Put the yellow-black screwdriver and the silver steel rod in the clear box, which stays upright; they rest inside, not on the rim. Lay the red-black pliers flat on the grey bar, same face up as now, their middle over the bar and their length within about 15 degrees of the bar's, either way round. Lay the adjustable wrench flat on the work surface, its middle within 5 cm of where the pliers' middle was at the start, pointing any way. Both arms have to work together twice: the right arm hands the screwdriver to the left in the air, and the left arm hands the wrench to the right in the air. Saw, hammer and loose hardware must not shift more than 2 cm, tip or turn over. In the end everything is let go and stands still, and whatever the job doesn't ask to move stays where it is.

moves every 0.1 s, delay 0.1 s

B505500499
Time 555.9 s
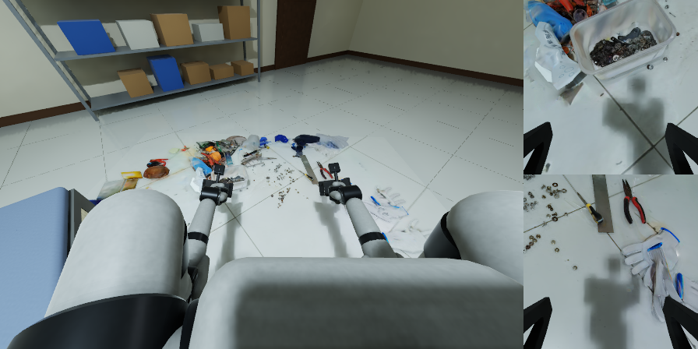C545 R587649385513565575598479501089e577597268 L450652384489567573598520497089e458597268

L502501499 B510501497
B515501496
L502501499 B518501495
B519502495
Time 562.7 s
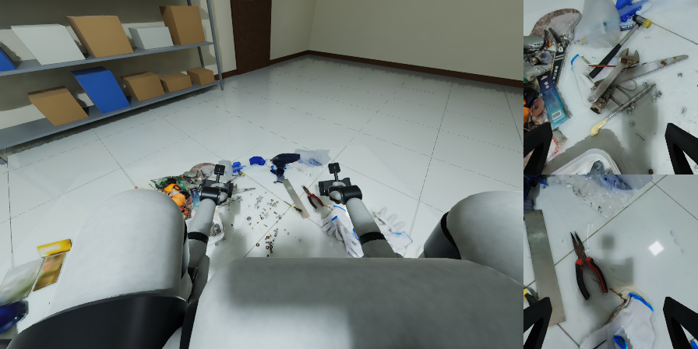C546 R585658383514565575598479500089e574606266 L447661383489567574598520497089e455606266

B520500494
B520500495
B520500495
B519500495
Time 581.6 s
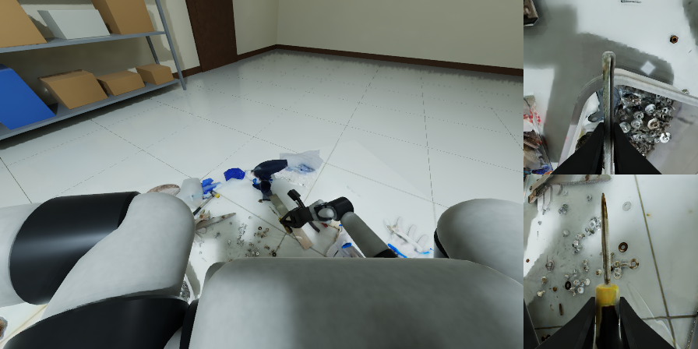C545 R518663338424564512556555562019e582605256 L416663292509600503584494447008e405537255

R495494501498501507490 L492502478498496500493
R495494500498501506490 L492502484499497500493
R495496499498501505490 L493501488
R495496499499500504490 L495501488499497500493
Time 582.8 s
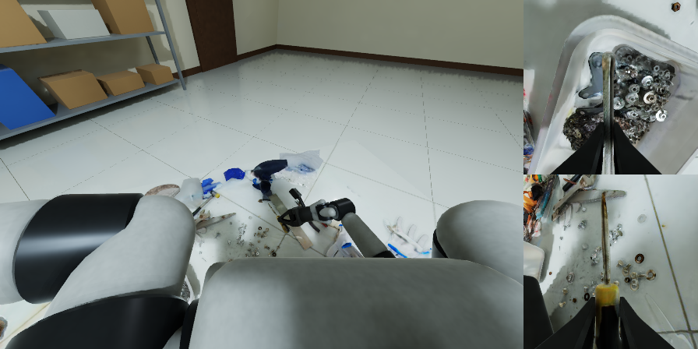C545 R516660338417555512551564558019e581606255 L412664282510599501587492451008e406533255

R498499500 L499501497
L499501497
L499501498
hold
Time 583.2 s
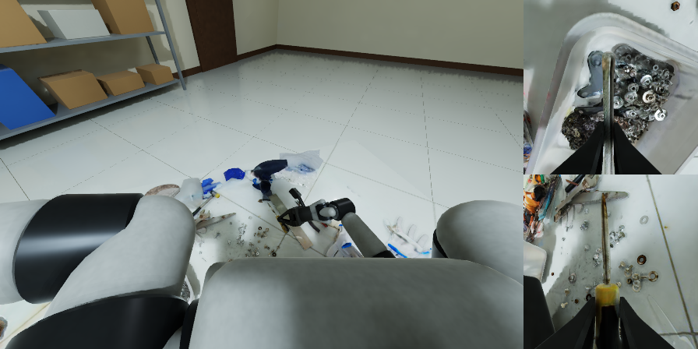C545 R515659338417554512550564558019e580606255 L412664281510599501587492452008e406534255

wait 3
R496495501498501506490 L502516497501498501493
R492489502496503512490 L505530494
R493492502496503511490 L509531492500498499493
R492492499495503512490 L509531499
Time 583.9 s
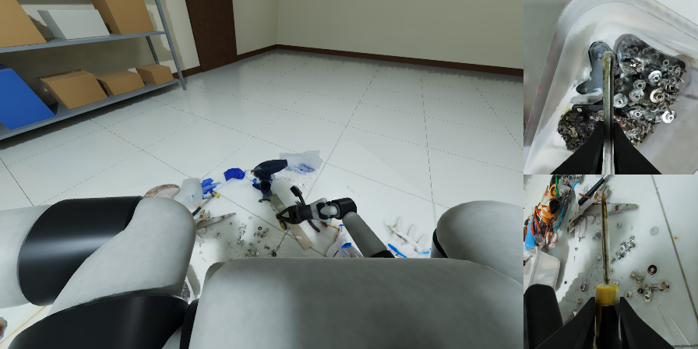C545 R513655339411544513544572554019e578607255 L413672277511599500589491456008e405540254

R490489500493504515490 L501534505
R489487501493504517490 L499528504
R488487501492504518490 L507521499
R489487501492504518490 L504510501500501500520
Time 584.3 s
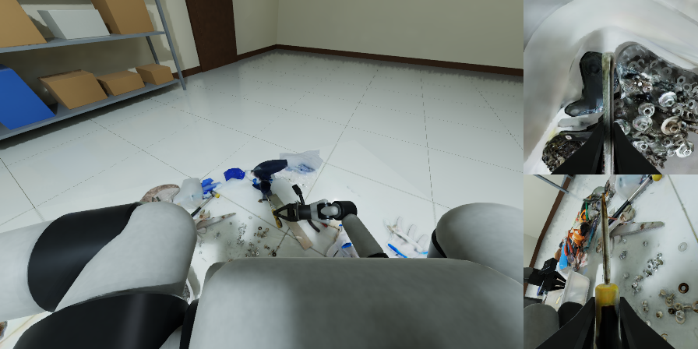C545 R509649340404523515528585546019e574609255 L413681278510599502589492455008e405550253

R488486501493504518490 L499504502500501501520
R488486501493504518490 L500498503500501500517
R488486501492505517490 L500495503
R493494500495503510490 L500481502
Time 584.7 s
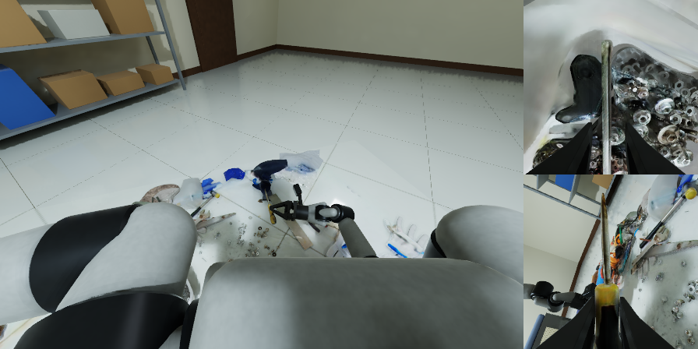C545 R505642342402500520508593536019e569611254 L412682278509600501589493455026e405549253

R496501498498500503490 L503468504
R499504498 L501462505
R500503499 L498475506
R501503499 L507478509502500497500
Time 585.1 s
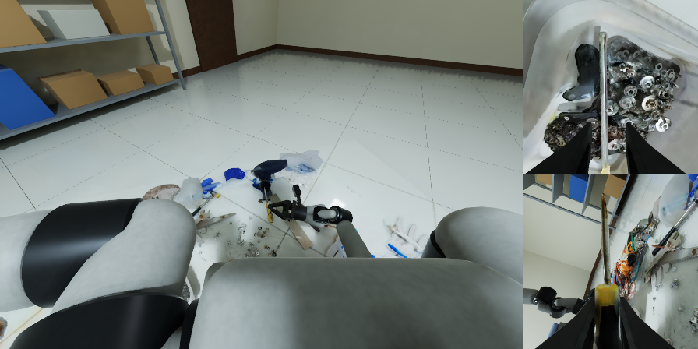C545 R504641341402497521505594535019e567612254 L411669278509600500589492455026e405539254

R500503499 L518475512501499493500
R500503499 L523474513501499491500
R501503499 L521481519502498490500
R501503499 L530490519501497486500
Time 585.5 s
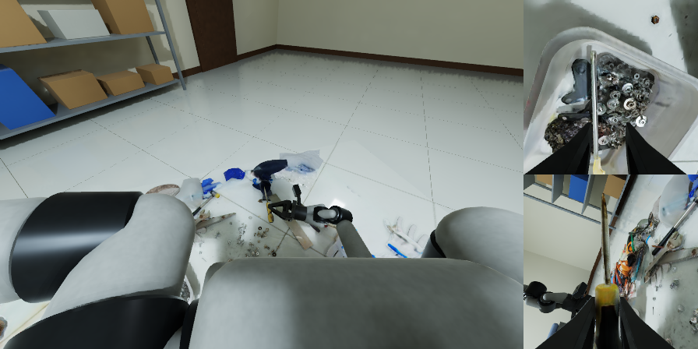C545 R504641342402497521505594535019e567612254 L417662281518598502589485457026e406532255

R500502499 L530495517501498487500
L532496520503499486507
L534494524503498484507
L528495522503498487500
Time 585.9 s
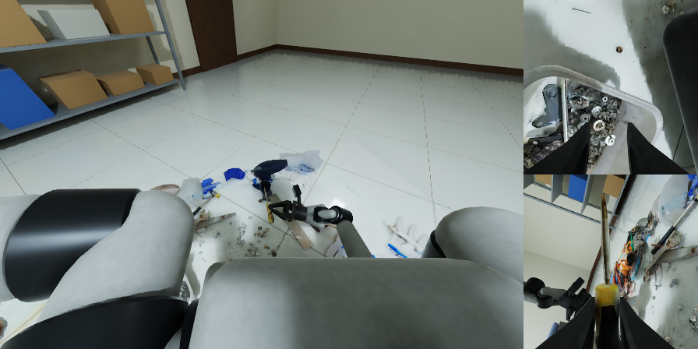C545 R504641341402498521505594534019e567611254 L430659287539592504585466461032e406532255

L526495521503498487500
L528494522502498485500
L524495520502498488500
L525495521502498487505
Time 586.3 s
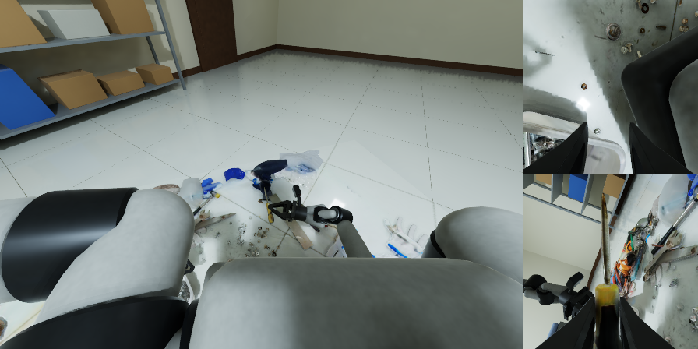C545 R504641341402498521505594534019e567611254 L440657294554584507579452463032e406535255

L529494521502498484505
L524495519503498488500
L526495518502498487500
L529494520502497484500
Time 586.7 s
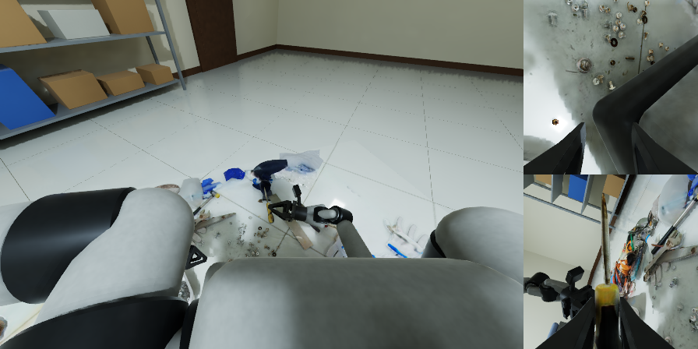C545 R504641341402498521505594534019e567611254 L450655299568573510571439465036e405540255

L524495519502498488500
L525495516502498487505
L528494520502497485505
L524496516501498488500
